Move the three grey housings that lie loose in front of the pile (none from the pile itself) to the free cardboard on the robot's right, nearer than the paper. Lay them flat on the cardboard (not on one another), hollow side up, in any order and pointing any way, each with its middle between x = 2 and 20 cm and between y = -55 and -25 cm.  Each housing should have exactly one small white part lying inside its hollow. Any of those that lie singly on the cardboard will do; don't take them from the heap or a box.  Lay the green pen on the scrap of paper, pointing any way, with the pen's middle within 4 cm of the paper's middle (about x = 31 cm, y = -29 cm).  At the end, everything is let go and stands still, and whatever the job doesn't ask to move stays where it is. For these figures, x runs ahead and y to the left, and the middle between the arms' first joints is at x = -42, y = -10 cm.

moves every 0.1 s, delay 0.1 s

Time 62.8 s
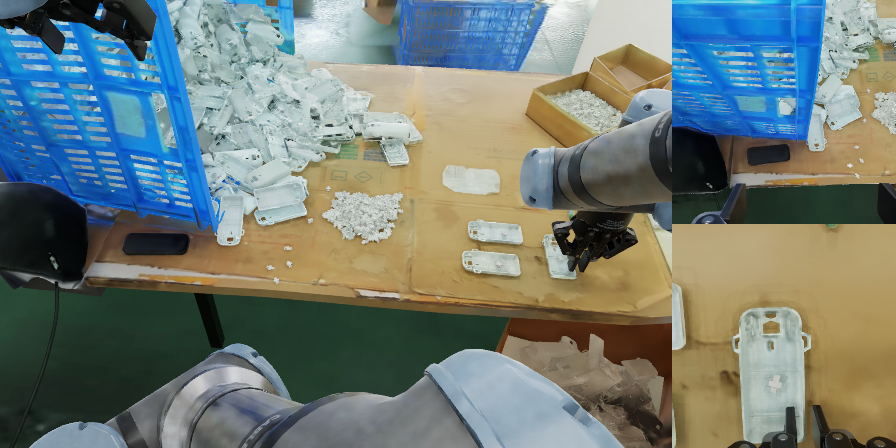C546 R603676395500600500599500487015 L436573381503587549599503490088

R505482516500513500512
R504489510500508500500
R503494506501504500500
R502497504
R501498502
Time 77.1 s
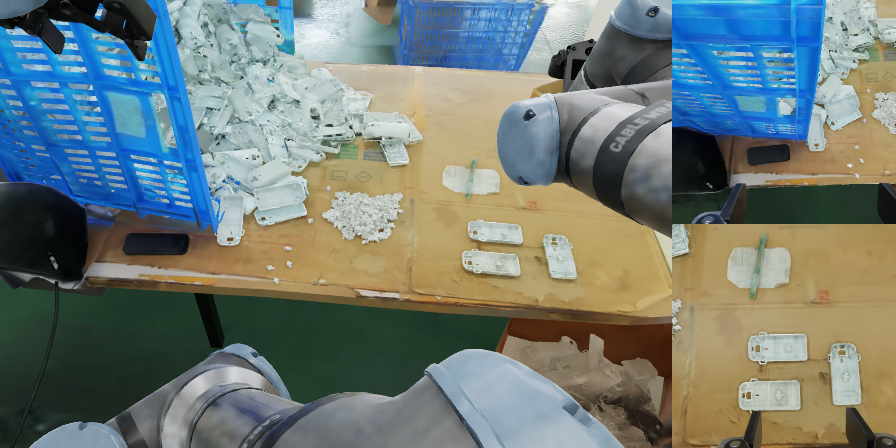C546 R577628396504595532599500489060 L436573381503587549599503490088

done
